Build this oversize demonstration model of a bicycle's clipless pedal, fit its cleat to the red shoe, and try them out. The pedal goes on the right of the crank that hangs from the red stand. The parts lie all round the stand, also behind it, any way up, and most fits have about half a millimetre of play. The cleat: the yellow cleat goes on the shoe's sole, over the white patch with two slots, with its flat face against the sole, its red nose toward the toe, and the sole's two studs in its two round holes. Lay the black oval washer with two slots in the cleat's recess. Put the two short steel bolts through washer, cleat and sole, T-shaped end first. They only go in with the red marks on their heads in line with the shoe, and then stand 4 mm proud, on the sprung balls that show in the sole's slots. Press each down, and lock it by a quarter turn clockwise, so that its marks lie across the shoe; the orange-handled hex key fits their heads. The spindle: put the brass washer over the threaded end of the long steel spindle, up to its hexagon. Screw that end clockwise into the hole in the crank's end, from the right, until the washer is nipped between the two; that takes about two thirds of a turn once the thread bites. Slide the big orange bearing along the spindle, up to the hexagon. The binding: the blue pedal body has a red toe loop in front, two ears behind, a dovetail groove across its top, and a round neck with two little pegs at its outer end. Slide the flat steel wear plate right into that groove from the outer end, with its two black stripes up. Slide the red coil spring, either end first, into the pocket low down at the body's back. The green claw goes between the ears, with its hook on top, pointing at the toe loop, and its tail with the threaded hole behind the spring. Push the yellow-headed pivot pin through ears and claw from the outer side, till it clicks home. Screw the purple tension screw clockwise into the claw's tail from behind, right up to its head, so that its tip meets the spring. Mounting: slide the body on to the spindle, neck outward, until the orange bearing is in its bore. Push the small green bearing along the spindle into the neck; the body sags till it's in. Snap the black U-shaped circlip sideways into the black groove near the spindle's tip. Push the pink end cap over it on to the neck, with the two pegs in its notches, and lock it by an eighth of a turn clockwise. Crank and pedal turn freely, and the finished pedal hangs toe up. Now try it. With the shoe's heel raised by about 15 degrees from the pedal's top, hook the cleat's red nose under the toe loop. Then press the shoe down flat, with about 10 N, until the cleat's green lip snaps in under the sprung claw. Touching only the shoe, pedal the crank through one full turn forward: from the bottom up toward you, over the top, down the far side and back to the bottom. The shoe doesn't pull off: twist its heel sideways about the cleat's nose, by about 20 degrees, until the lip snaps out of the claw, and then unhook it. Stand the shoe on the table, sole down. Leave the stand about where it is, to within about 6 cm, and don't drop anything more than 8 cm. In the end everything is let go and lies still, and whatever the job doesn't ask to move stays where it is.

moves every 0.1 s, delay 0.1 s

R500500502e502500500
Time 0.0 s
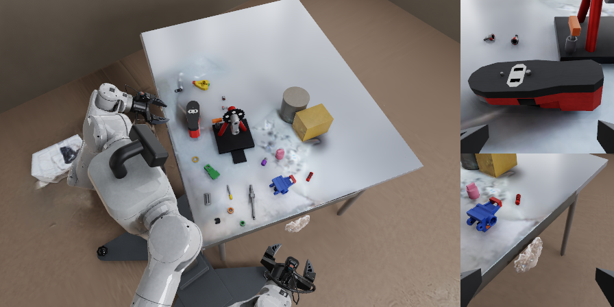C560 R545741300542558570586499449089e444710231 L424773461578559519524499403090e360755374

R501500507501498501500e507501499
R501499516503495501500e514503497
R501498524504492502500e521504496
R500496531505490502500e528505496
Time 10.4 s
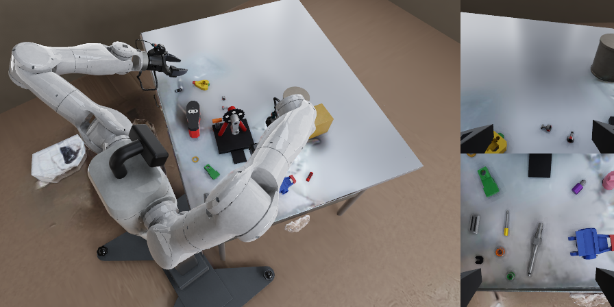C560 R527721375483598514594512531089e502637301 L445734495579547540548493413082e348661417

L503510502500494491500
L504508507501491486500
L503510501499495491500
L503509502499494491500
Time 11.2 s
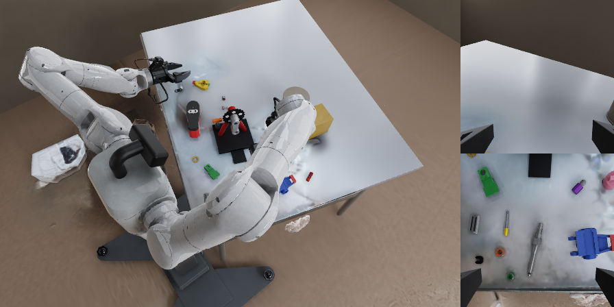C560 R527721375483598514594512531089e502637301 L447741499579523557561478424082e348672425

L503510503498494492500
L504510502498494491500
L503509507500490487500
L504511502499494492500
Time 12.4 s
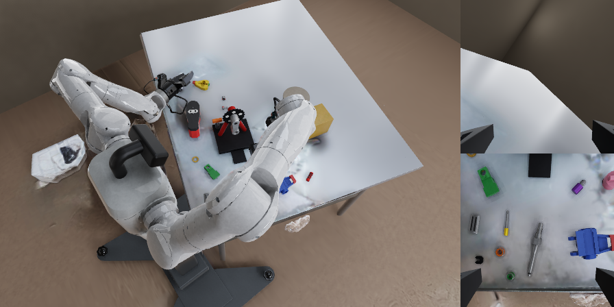C560 R527721375483598514594512531089e502637301 L447755506556504583567439457082e355696438

L505496505502491491500e492547487
L507500509498487485500e493568481
L513506508494485480500e499583476
L522511506491484476500e507596473
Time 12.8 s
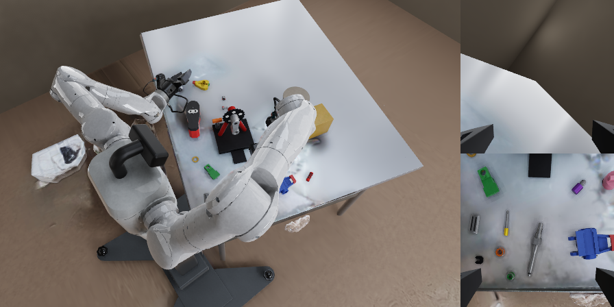C560 R527721375483598514594512531089e502637301 L443754509549501587568438462082e353704434

L531516503487484473500e516599473
L538517501484485472500e526595475
L539513501483487474500e532581478
L529506504486489478500e530558482
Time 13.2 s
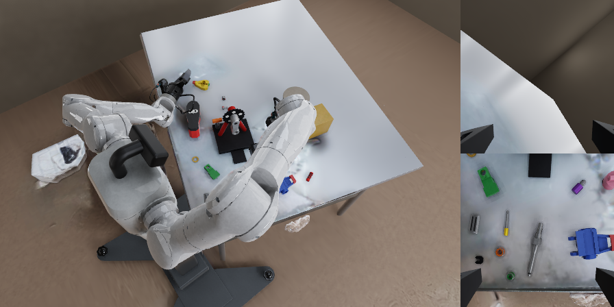C560 R527721375483598514594512531089e502637301 L445761512531505595558420485082e353727426

L512503508489490483500
L504508507488491487500
L503508507488491488500e523530483
L503506508489490487500e527533480
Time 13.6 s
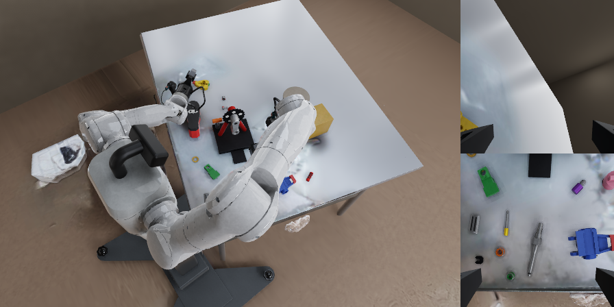C560 R527721375483598514594512531089e502637301 L450765514520517596539408508082e363743421

L502509507488490487500
L503508508488491488500
L502507508487493488500e527520488
L503507508486494488500e529521485
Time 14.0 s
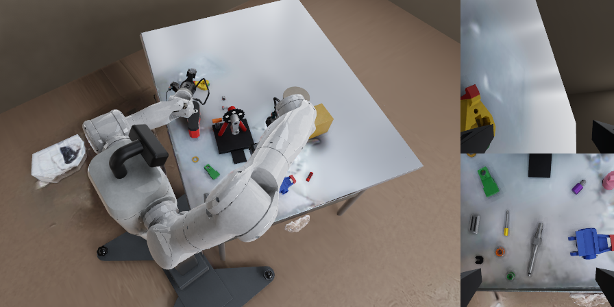C560 R527721375483598514594512531089e502637301 L451770516512532594521407529082e373752417

L501509507485493488500
L503507507486494488500
L503506508486494489500e527509498
L502507508486494489500e530509497
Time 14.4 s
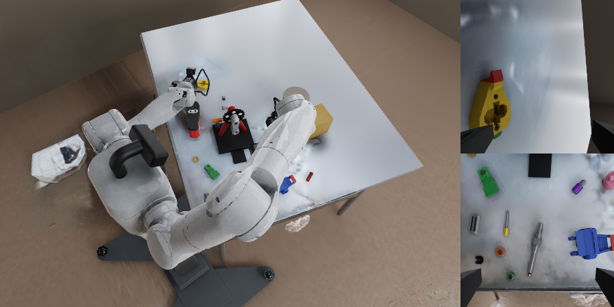C560 R527721375483598514594512531089e502637301 L451775519511550586504413550082e382757414

L503507507486494488500
L503507507486494488500
L503506508486495489500
L503506508485495489500e527499507
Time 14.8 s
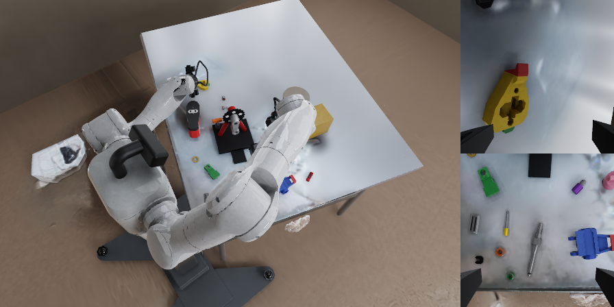C560 R527721375483598514594512531089e502637301 L452780521513565574487427567082e392759415

L502506509485496489500e528498508
L505506507485497489500
L502502505491498494500
L501500506493499494500
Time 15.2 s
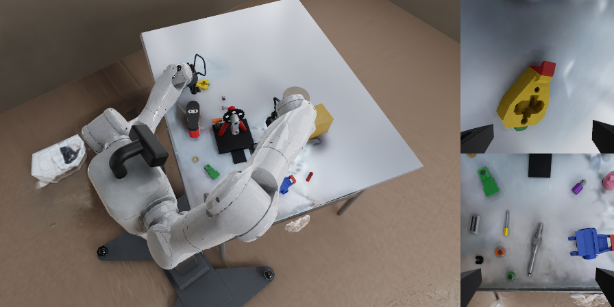C560 R527721375483598514594512531089e502637301 L453784523520577560475445580082e400757419

L502504505489499492500
L500503506491498494500
L501501506492499494500
L502503504491499493500
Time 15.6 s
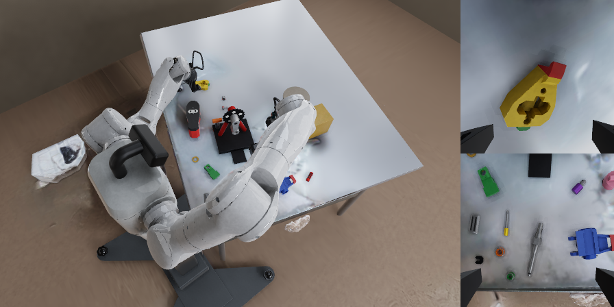C560 R527721375483598514594512531089e502637301 L454786524526583549469459586082e402754424

L500501506492499494500
L501501505494499496500
L501500505494499496500
L502501503494499495500
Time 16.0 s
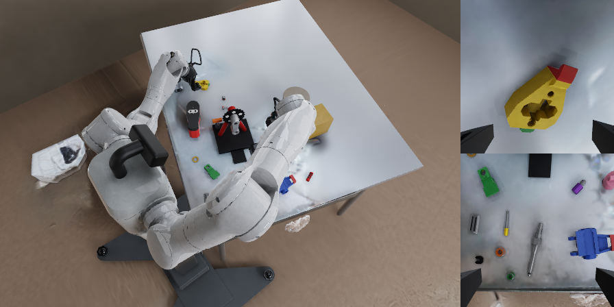C560 R527721375483598514594512531089e502637301 L454788525532586540466471589082e404751428

L500500504494499495500
L501501503494500496500
L501500504495499496500
L501499503497499497500
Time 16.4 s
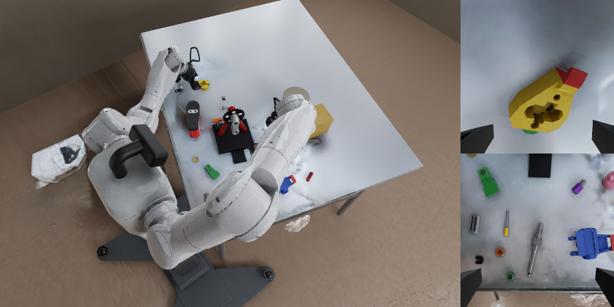C560 R527721375483598514594512531089e502637301 L455789526536587533464481591082e405748431

L500499503497500497500e495493508
L501500503495500497500e494491510
L498501504495499498500
L501500503495499497500
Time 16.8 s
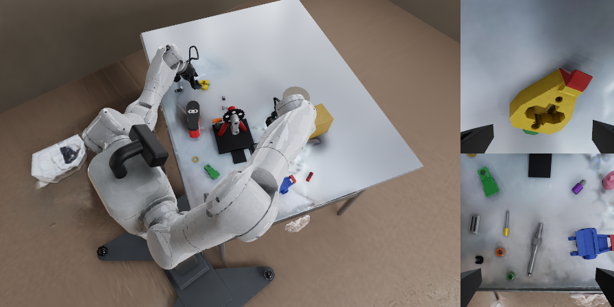C560 R527721375483598514594512531089e502637301 L455790526540588527463488592082e405745434

L501501503495499496500
L501499503496500496500
L501499503496500497500
L501500503496499497500
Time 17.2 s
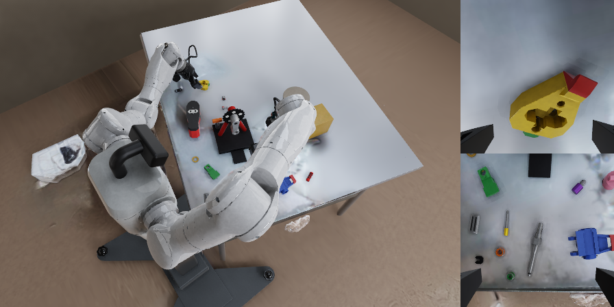C560 R527721375483598514594512531089e502637301 L455792527543588522462495592082e406743436

L501499503497499497500e495492507
L501498502e494495505
L498499502
hold
